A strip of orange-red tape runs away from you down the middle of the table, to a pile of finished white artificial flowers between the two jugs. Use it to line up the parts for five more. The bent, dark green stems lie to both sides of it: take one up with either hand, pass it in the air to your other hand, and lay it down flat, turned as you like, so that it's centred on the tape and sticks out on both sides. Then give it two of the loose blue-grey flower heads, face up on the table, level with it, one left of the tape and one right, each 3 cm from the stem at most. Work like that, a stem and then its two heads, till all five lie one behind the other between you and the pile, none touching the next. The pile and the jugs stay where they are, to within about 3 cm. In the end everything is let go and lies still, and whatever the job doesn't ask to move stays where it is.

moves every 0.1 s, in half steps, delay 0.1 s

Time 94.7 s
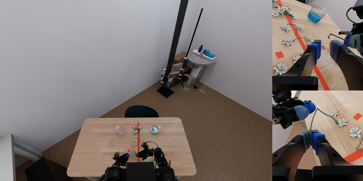C546 R493780320408538495522565573003e559749274 L477781324569515570566447447021e430736254

R543568486537480478498 L487534513504522536506
R534558492537482482498 L489532516506522536509
R526554493537482486498 L491534514504520536506
R518550495537486490498 L491534514504520534509
R516554491535484490498 L491534514504520534506e488496537
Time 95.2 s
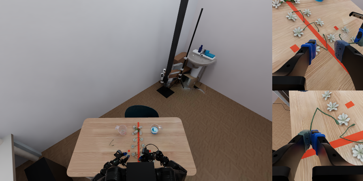C546 R500794316415552495515534593003e571742283 L476790326574536557567469433034e427735262

R512552493534486492498e497498516 L489536516504520534508e490496540
R507550488530486491498e497498522 L491532516504522532506
R504532494520490493498 L491518516503512520500
R504524504518494495498 L495514512503510516500
R502524502518492497498 L498520506501510518500
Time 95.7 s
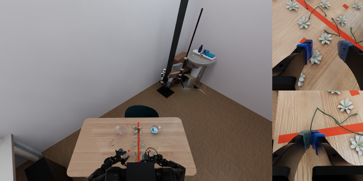C546 R502804314418558500508511599003e570742285 L474796328571552548562486423042e426735268

R502528498516492497498 L498520506501510518500
R500522500514494497498 L500514506503508514500
R498516502508498498498 L502512506503508512500e497496520
R498512502 L502514504501508512500e497496520
R500512502 L498514504501510514500
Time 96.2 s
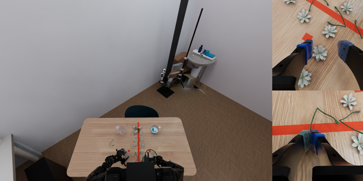C546 R503810313419559502504502600003e568743285 L475801328568560542557494418042e426735271

R498512502 L494514508501508516500
R498512502 L498516504501508514500
R498506504500498500514 L500508504502504508500
R498502504500498500511
R498500506502500500508
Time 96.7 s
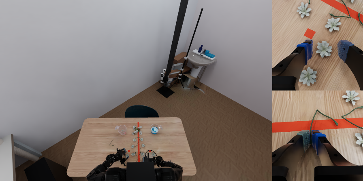C546 R503812313420559502504502600013e567744285 L473804330563567540553501415042e426735274

R498500504
hold
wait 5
R512472503500504498500 L502522500
R524444505500508496500 L502544500
R524454505500508498500 L502536498
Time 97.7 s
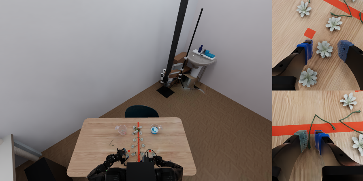C546 R502806315419559504506501600014e569742285 L473808330563567540553501415042e427737274

R550474502498510494510 L504520502
R564476503496514492510 L504514504
R580470510498518490506 L502520500
R558482505498512492500 L502512500
R556496505498510492517 L500504500500500498471
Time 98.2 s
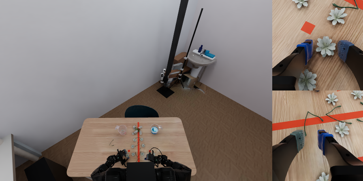C546 R515799317423563512516502599023e578735281 L474812330563566540553501415042e430740276

R556500507498512494517 L500500500500500500471
R558500509500512494510 L498502498500500500482
R550500506500510494500 L498502498500500500490
R538502504498508496500 L498502498498502500490
R528508503498506496507 L500502498498502500490e494494508
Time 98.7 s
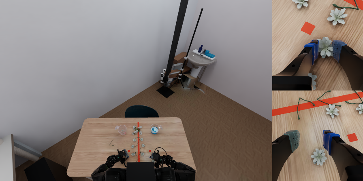C546 R524799318426565517523502597039e582731279 L474812330563566540553501415024e431740277

R524512503498506496507e504492506
R520512501500506498505e504494506
R518510501
R518508505500504496500
R518510505500506496500
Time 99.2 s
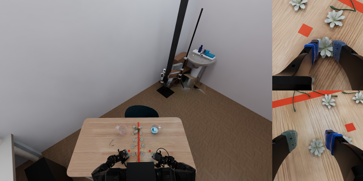C546 R528802319428566519527502596046e582730280 L475812330564565539552500415024e431740278

R516510503
R512506501
R504502498
hold
hold
